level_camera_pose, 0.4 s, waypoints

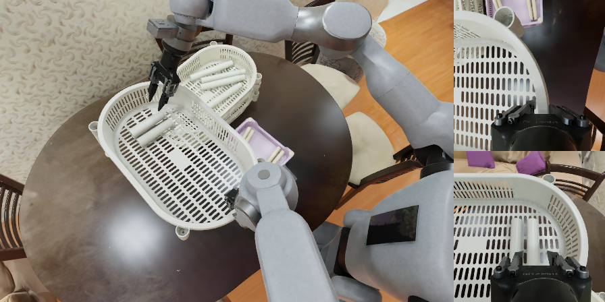R -210 670 472, -43 81 -39, -67 0 74, 42. L 18 723 171, -18 97 16, 65 24 -72, 12. Camera 1107, 0 90 43, 100 0 0
R448667368457581461433500574042 L504681293482597516565524428012

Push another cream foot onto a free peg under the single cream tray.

R441681361457582461435502576034 L504681293483597516565524428000
